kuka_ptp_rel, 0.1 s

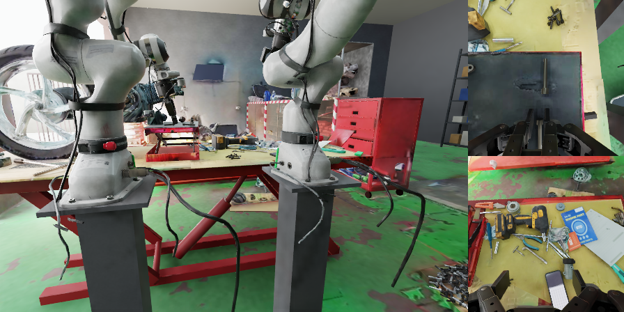R joints -6 -62 -5 -160 0 124 -9, 349 -352 384, 46 1 -89, -1 -100 -2, 90. L joints -6 -17 -16 -155 -28 140 93, 365 113 166, -2 -24 -97, -100 7 0, 19. Camera -685 87 233, 95 -22 -22, -23 -97 0

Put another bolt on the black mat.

L: PTP_REL {A1 -0.02, A2 -0.42, A3 0.24, A4 0.05, A5 0.12, A6 -0.44, A7 -0.07}
L: GRIP(25.0)
